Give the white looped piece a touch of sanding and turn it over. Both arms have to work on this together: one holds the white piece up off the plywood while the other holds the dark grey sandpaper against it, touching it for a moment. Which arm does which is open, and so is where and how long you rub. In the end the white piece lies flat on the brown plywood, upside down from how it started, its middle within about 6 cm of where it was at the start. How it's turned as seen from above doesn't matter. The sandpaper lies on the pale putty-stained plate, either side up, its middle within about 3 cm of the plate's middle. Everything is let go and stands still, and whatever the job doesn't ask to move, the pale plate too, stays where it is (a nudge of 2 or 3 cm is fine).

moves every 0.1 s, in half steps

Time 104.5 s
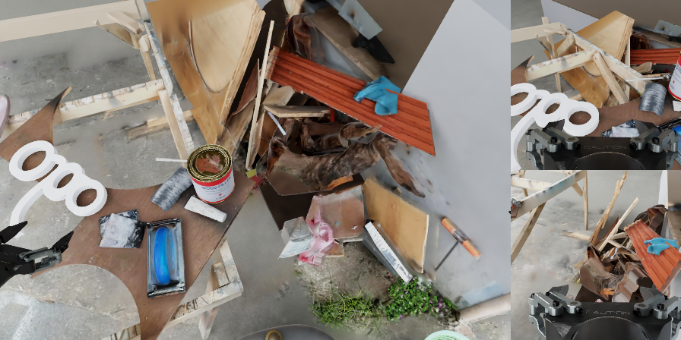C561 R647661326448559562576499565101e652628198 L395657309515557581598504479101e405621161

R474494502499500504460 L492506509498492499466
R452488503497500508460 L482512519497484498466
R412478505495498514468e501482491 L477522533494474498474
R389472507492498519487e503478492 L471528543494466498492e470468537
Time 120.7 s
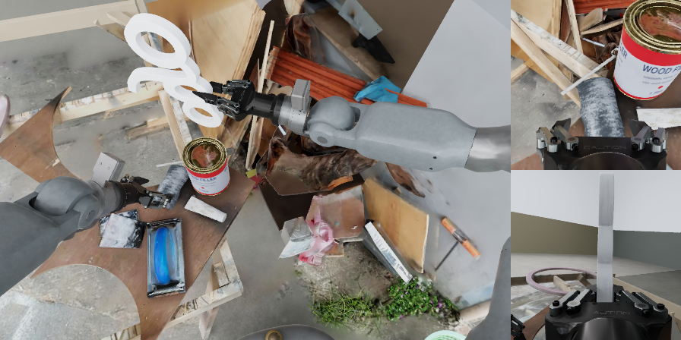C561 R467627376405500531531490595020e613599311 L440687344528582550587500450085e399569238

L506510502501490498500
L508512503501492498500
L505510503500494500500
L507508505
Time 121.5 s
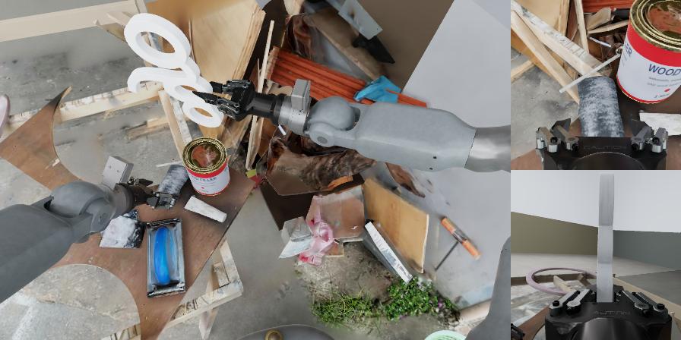C561 R467627376405500531531490595020e613599311 L442691346526582552589500455085e400571242

L502510508
L503510507
L502510508
L503510507
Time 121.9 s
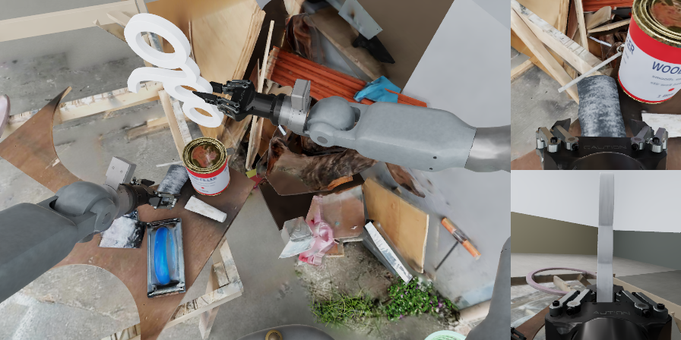C561 R467627376405500531531490595020e613599311 L442694347526582552589500455085e400572244

L503510509
L503510509
L503510507
L501504506
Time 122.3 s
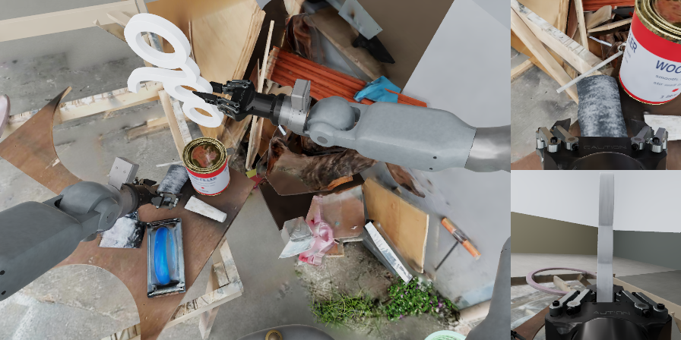C561 R467627376405500531531490595020e613599311 L443696348526582552589500455085e400573246

hold
hold
hold
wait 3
L500500500500500500460
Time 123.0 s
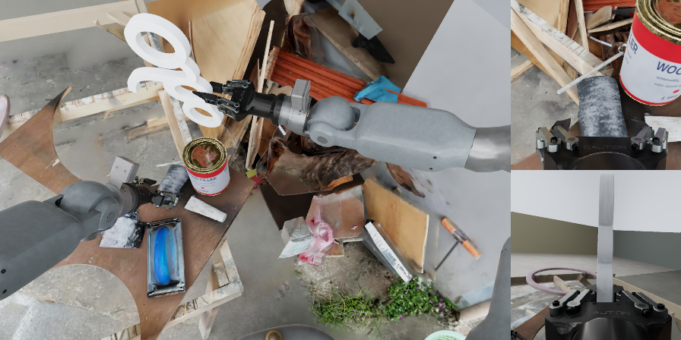C561 R467627376405500531531490595020e613599311 L443695349526582552589500455081e401573247

L500500500500500500460
L499504497498498499460
L496506495497498501460
L496506495499500502460
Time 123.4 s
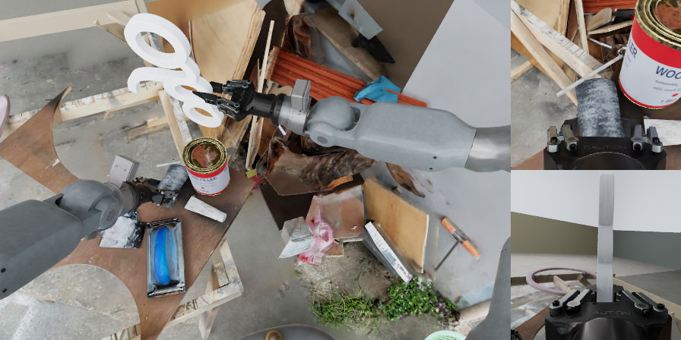C561 R467627376405500531531490595020e613599311 L443695349526581552590500456065e401573247

L496506495499500502460
L496506495
L496506495
L496506495
L496506495
L496506495
L496506495
L496506495
L496506495
R496502499512500496490 L493488488
R492504497524498492490 L491468482
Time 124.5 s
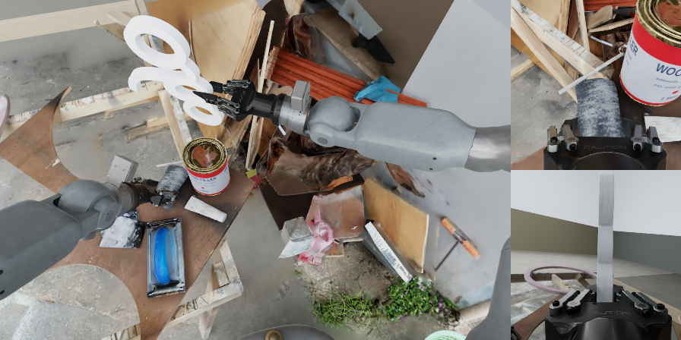C561 R466627375405500531530484594020e613598311 L442694348525582551590501456065e400572244

R484508492541496487490 L488436472502500497490
R483510493554496481490 L486418464505500496490
R480512494561496478490 L473422448512496493490
R480510494565496479490 L468430433518496488490
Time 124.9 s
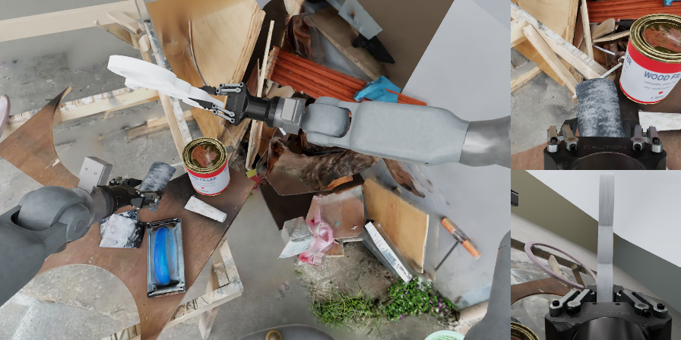C561 R463629374404501528523444580020e609594312 L435678340526578557591501458065e396571224

R480512494565494479490 L465442420520494485490e456590313
R480512494562494480490e478490507 L466444421520492485490e487562327
R476514493562496480490e476494508 L471446422521494483490
R471516493561496481490 L460444420522494486490
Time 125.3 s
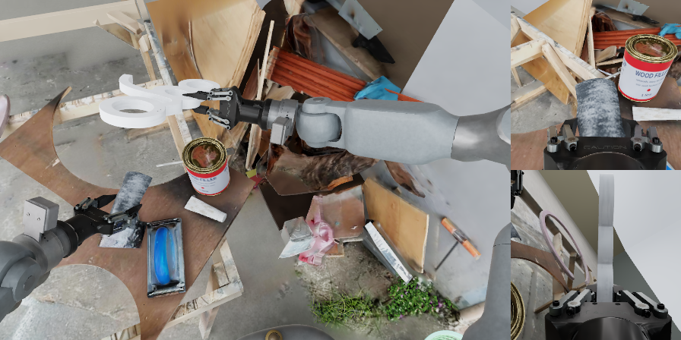C561 R459632371403503525509411546020e604591314 L427666325530565570592499462065e396575194

R460522485558494482490 L449446415521492487490
R456524487556494482490 L450446417521492487490
R449528482556494482490 L456446436521490487490
R447530481557494483490 L459440453522490486490
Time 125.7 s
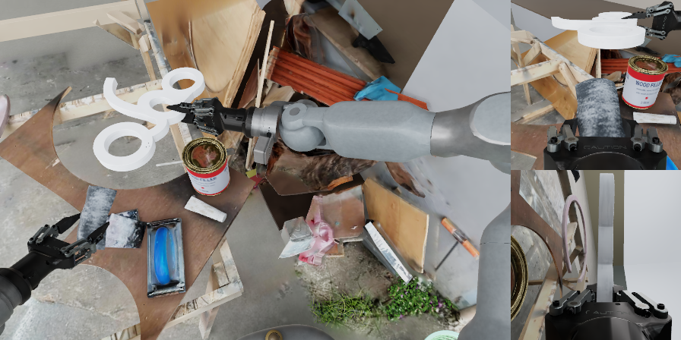C561 R449637367403506522495400505020e594588316 L417654311530550581594495467065e407562181

R450528481548494487490 L491464506514496490490
R457524485541494487490 L512488554
R471516493530496491490 L524494560
R481508496521498495490e485506504 L516492540
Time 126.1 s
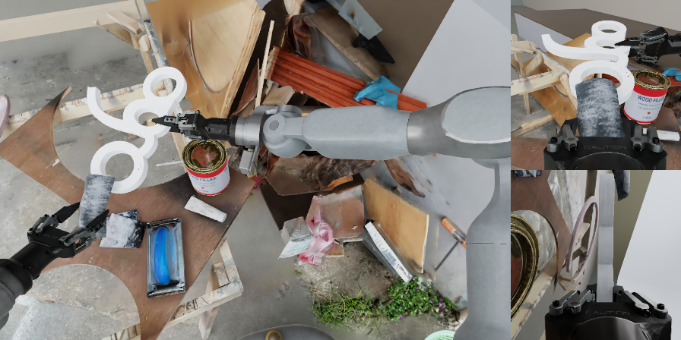C561 R442642364402509519487403479020e586587317 L418651318530547583595494469065e405565181

R491504503509500497490e498510503 L506494519
R495498504 L504494508
R498496506 L502496504
R499498504 L502496504
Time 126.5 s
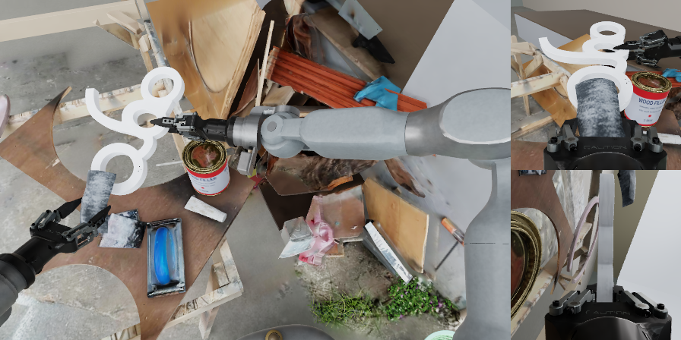C561 R441642364402509519486404477020e586588318 L418651319531546583595494468065e404566182

R499498504
R501498503
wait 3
L503504502
L508508506
L509508504
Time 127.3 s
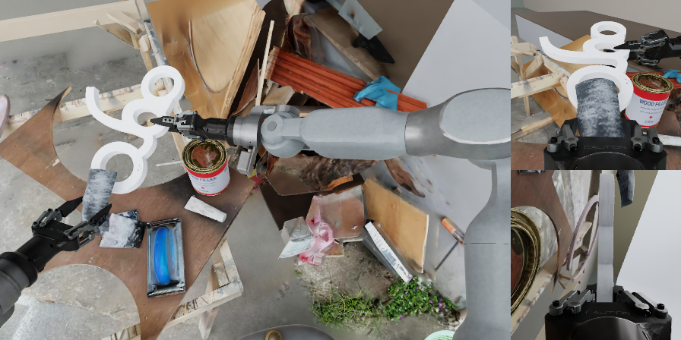C561 R441642364402509519486404476020e586588318 L419651320530546583595494469065e403567182

L513508502
L512510503
L513510502
L512508503
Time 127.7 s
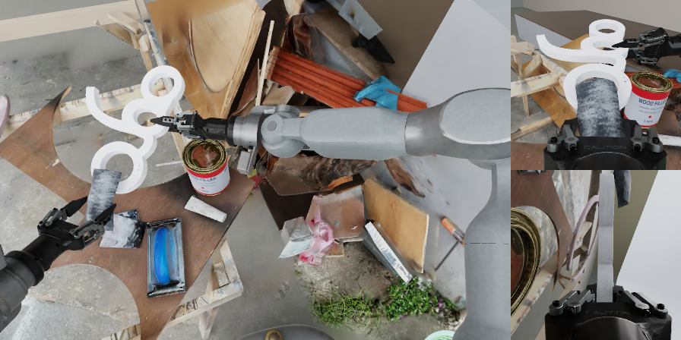C561 R441642364402509519486404476020e586588318 L420653321530546583595494469065e402568183

L514510505
L513510502
L513510502
L512510503
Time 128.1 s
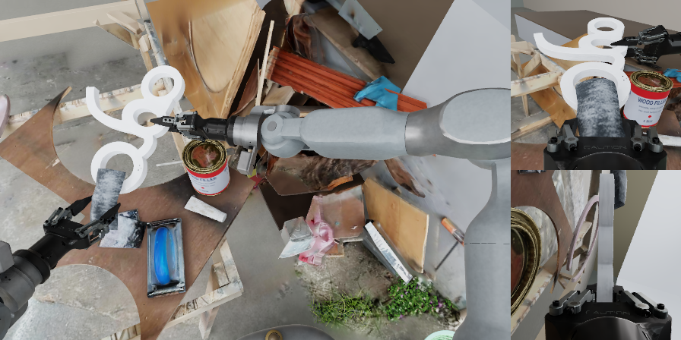C561 R441642364402509520486404476020e586588318 L422654322530546584595494469065e401569184

L512508503
L515510503
R497498498 L500500500500500500490
R496498495 L500500500
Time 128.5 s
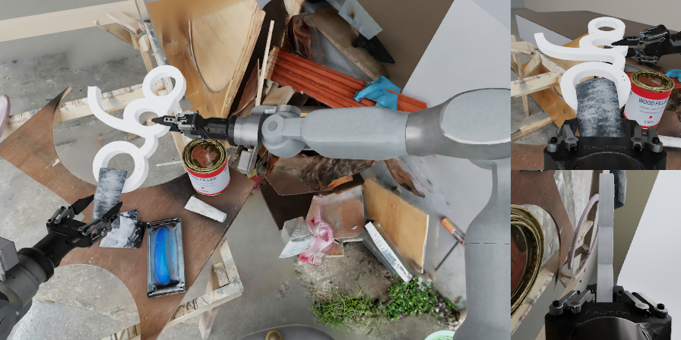C561 R442642365402509520486404476020e586588318 L422655323530546584595495469065e400570185

R496496495
R497498498
R497498498
R497498498 L511502495
L522502493
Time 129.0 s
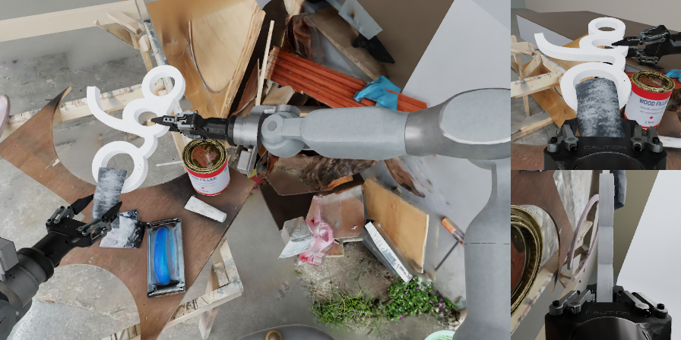C561 R441642365402509520486404476020e586588318 L422655323529546584595495470065e401570185

L512502496
L497502501
L482504505
L473504508
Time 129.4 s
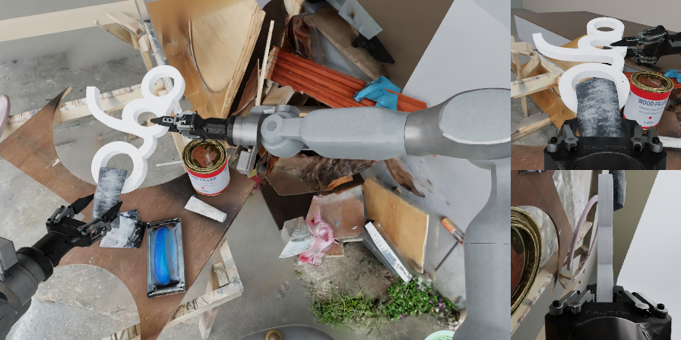C561 R441642364402509519486404476021e586588318 L421655324531545584595494469065e400571185

L490504500
L509502494
L524502490
L532502488
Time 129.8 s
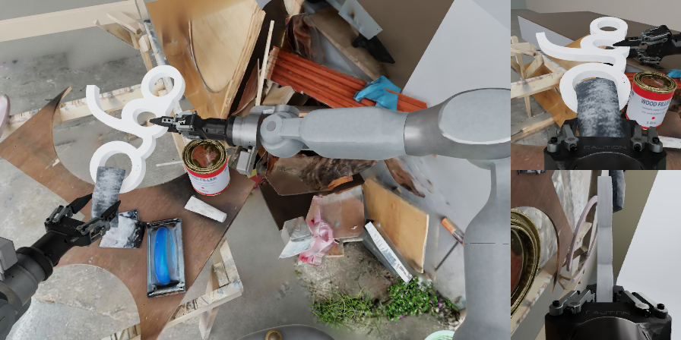C561 R441642364402509519486404476021e586588318 L422655323529546584595495470065e400570185

L517504492
L497506498
L492504502
R503500502 L493504500
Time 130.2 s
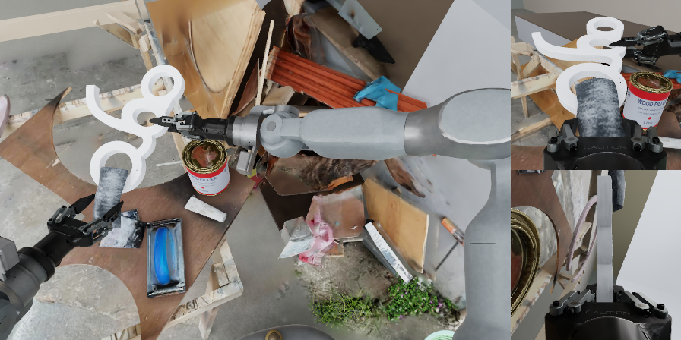C561 R441642364402509519486404476021e586588318 L423655323530545584595494469065e400570185

L496504499
L497504498
L497504498
L497504498
L497504498
L497504498
L497504498
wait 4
L496490488
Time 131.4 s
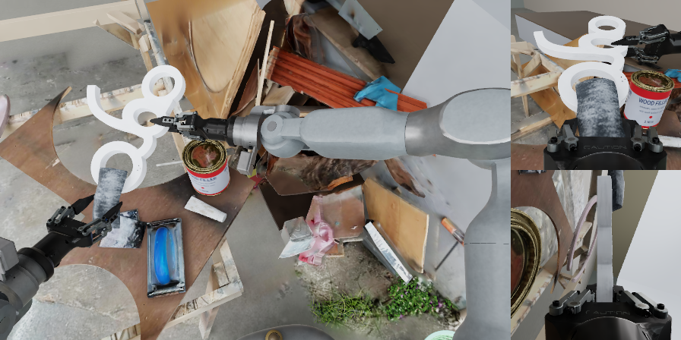C561 R441642364402509519486404476021e586588318 L422655323530546584595495469065e401569184

L493480478
L486494449
R500506500 L481516424500500500490
R500506500 L478554454478496507490
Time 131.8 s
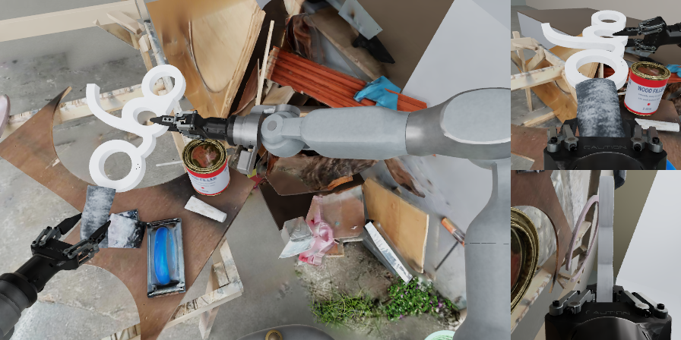C561 R441641364402509519487404476020e586588318 L417659312528550582596495471065e406563182

R500506500 L484570502462494513490
R500504500 L490566537459494518490
L487566547459492518490
L492564550464494514490
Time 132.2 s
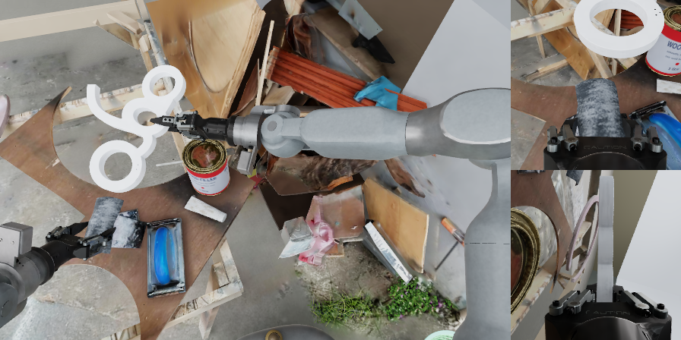C561 R441642364402509519487404476020e586588318 L412676315515577562598498478065e399568193

L493568546468494512490e452558588
L496560534484496506490e473532571
L503548521
L503536509
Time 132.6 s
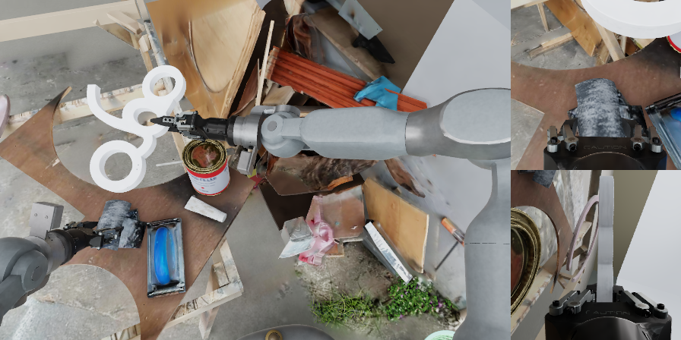C561 R441642364402509519486404476020e586588318 L411689319510585552598500480065e393575205

L506522509
L505504511e503492514
L504496508e505484511
L504492505
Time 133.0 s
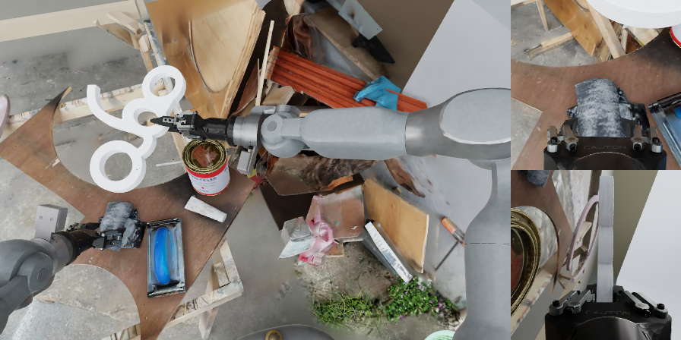C561 R441642364402509519486404476020e586588318 L411692319510584553598500481065e393576207

L507494505
L505492506
L507492507
L505494506
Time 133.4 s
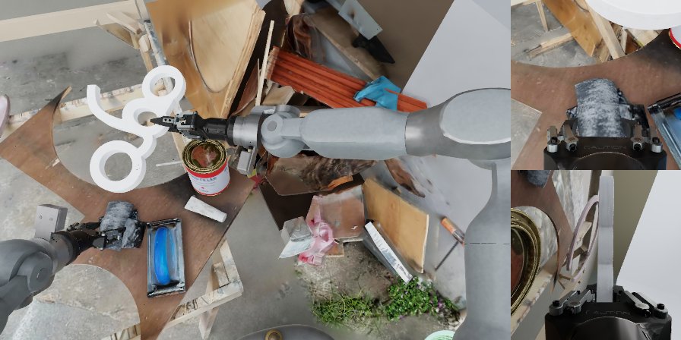C561 R441642364402509519486404476020e586588318 L411691320510584553598500480065e393576207

L503496502
hold
hold
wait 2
L502506501
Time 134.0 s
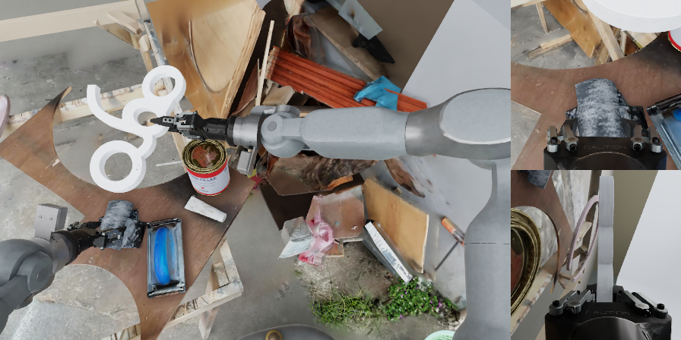C561 R441642364402509519486404476020e586588318 L412691320511584553598500480065e393576207

L502512501
L502512501
L497512501
L496512502e500496510
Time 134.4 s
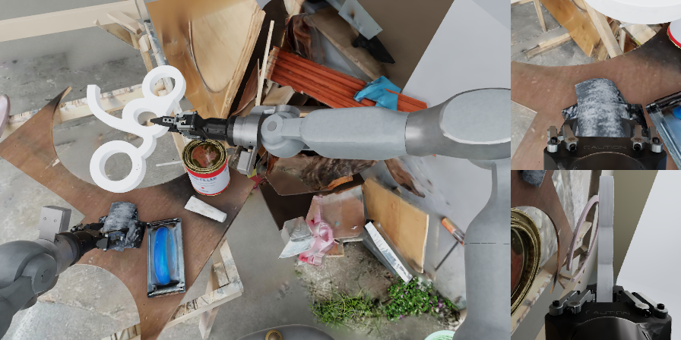C561 R441642364402509519486404476020e586588318 L413693320511584554598500480065e392577208

L496514502e501496513
L500500500
L500500500500500500490
hold
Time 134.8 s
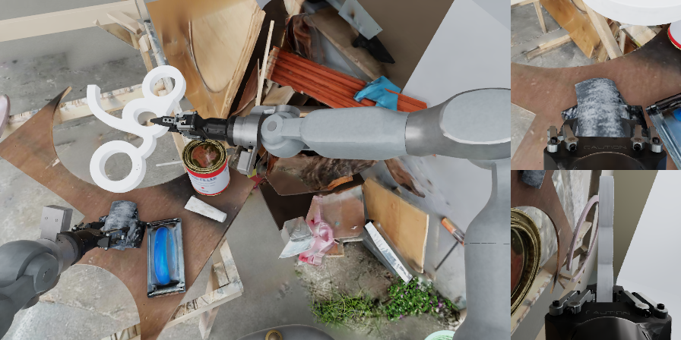C561 R441642364402509519486404476020e586588318 L413693321511583554598500480065e392576209

hold
hold
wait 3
L498500499500500500514
L498500499500500500511
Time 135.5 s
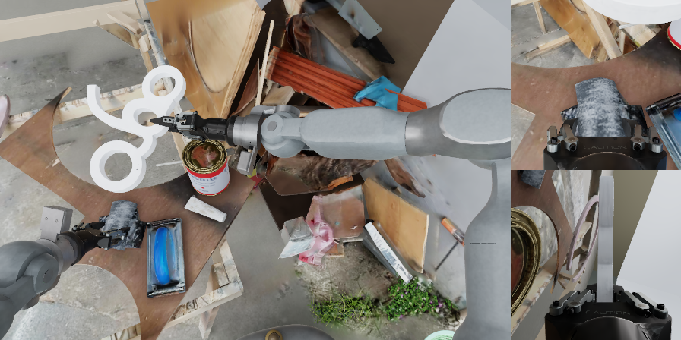C561 R441642364402509519486404476020e586588318 L413694321511583554598500480069e392576209

L498500499500500500510
hold
hold
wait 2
L499480497
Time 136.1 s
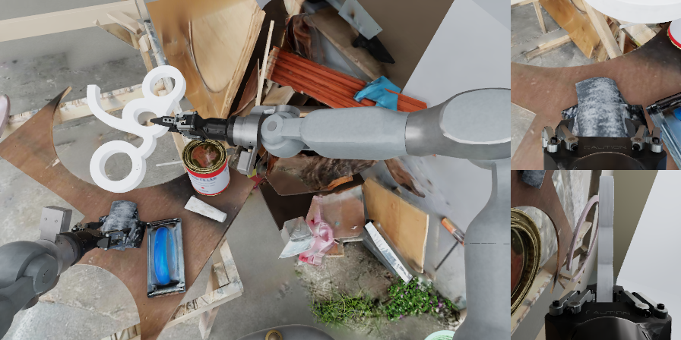C561 R441642364402509519486404476020e586588318 L413693320512583554598500480075e393575208

L498462492
L500428490502502501500
L499406487503504499500
L497380501508510498500
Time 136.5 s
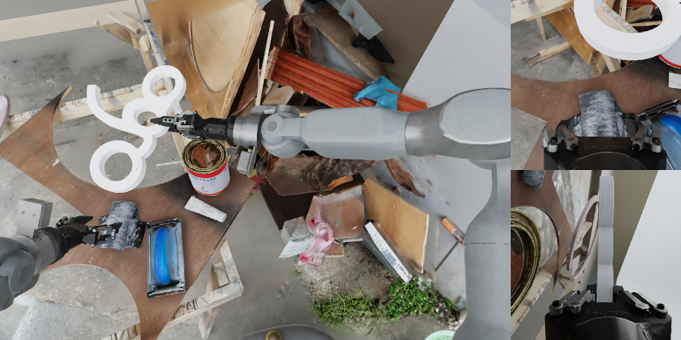C561 R441642364402509519486404476020e586588318 L413677319514582556597499477075e398566202

L494374508509512497500
L489368519513512499500e545444470
L490368525513512499500e542450478
L501382552511512498500
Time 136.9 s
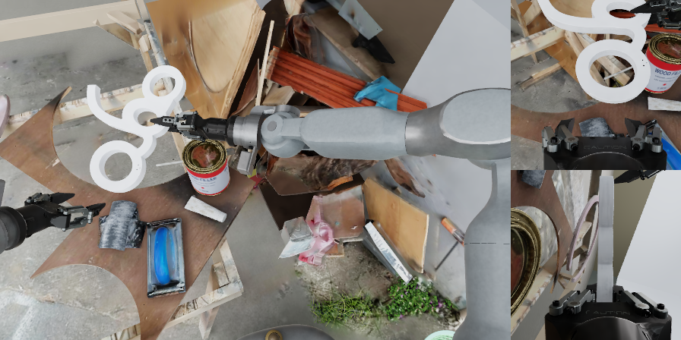C561 R441642364402509519486404476020e586588318 L413651323522577560595499468075e406556198

L512392578509510497500
L528426604507506497500
L536450621504502498500e515466609
L544472624e527462627
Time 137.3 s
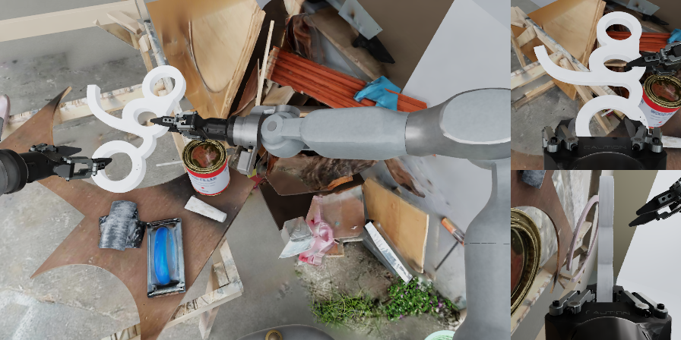C561 R441642364402509519486404476020e586588318 L419638344526574562593497464075e407552213

L543476629500500500500
L538488615
L532496602
L521500572
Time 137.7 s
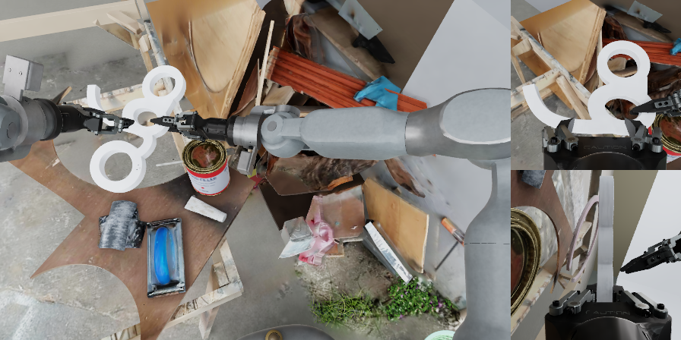C561 R441642364402509519486404476020e586588318 L427637365527574561593496464075e413549234

L515504549
L506502523e518492527
L504500508e515490513
hold
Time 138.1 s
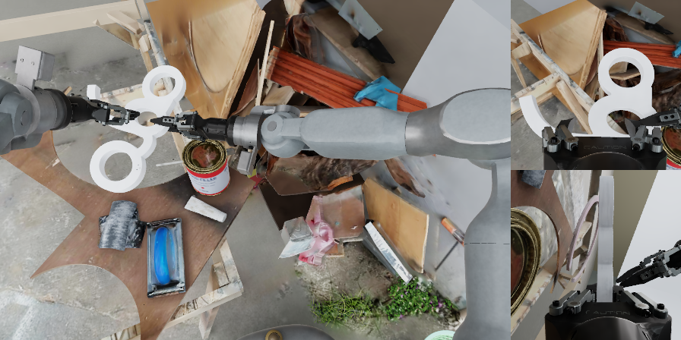C561 R441642364402509519486404476020e586588318 L428637369526574562593497464075e416548239

hold
hold
hold
L504502505501502498490
L504506508501504498490
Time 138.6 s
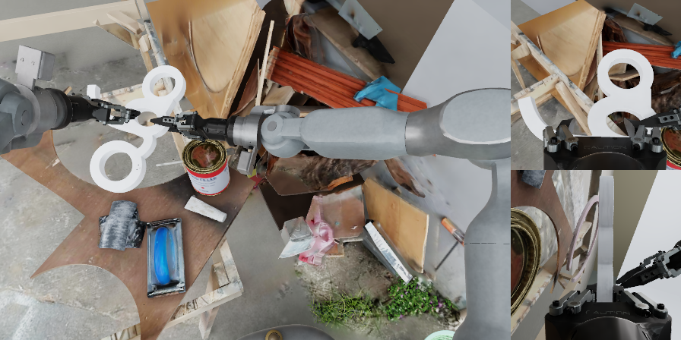C561 R441642364402509519486404476020e586588318 L429637370527574562593496463070e416548240

L503510509500502500492
L503510509
L506510509500502500500
L503510507e512496515
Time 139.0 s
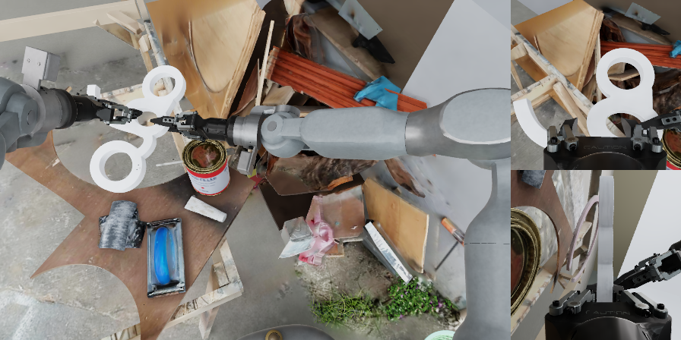C561 R441642364402509519486404476020e586588318 L430639372528574561592496462066e416549242

L503510507e512496515
L501514506502502501500
L499516504
L499514504
